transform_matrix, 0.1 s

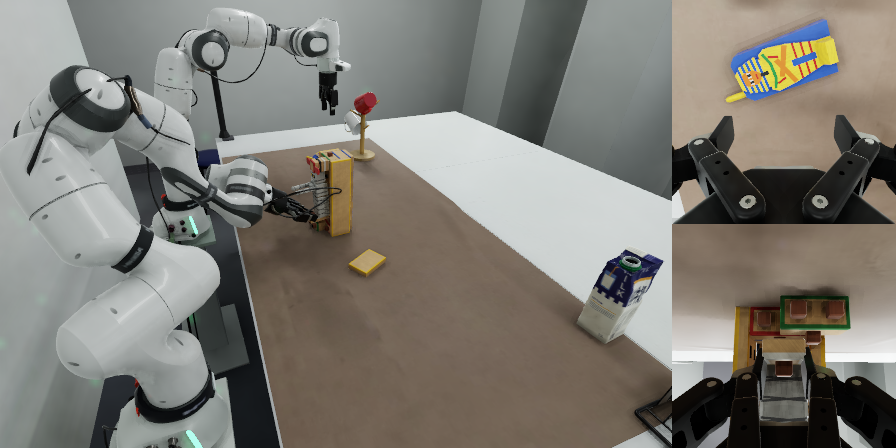R 393 56 65, 83 8 -56, -10 99 0, 31. L 619 572 239, -1 0 -100, 7 -100 0, 87. Camera 146 -903 647, 28 80 -53, 95 -33 0
right matrix: -0.553 -0.102 0.827 0.393 -0.058 0.995 0.084 0.056 -0.831 -0.001 -0.556 0.065; gripper: 0.031
left matrix: 0.998 0.066 -0.008 0.619 0.066 -0.998 0.000 0.572 -0.008 -0.001 -1.000 0.239; gripper: 0.087

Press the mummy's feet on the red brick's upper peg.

right matrix: -0.557 -0.092 0.826 0.389 -0.055 0.996 0.074 0.052 -0.829 -0.004 -0.559 0.063; gripper: 0.000
left matrix: 0.998 0.066 -0.008 0.618 0.066 -0.998 0.000 0.572 -0.008 0.000 -1.000 0.239
